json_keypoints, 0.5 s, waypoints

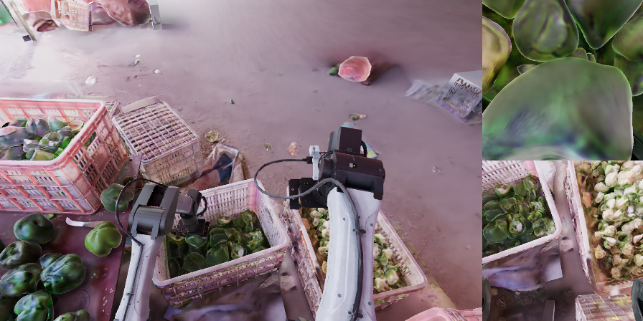R 276 -246 675, 46 -2 -89, -1 -100 1, 98. L 423 133 202, 5 -1 -100, -7 -100 1, 82. Camera -81 -64 1168, 70 0 -71, 1 -100 0
{"right": {"points": [220.9, -244.5, 781.6, 276.4, -187.4, 674.2, 275.1, -305.5, 675.6]}, "left": {"points": [417.1, 134.3, 322.0, 419.3, 82.5, 202.4, 426.4, 183.8, 201.8]}}

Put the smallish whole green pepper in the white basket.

{"right": {"points": [220.9, -244.5, 781.7, 276.4, -187.3, 674.3, 275.1, -305.5, 675.7]}, "left": {"points": [413.9, 132.6, 293.7, 415.1, 88.6, 173.7, 423.9, 176.1, 173.9]}}
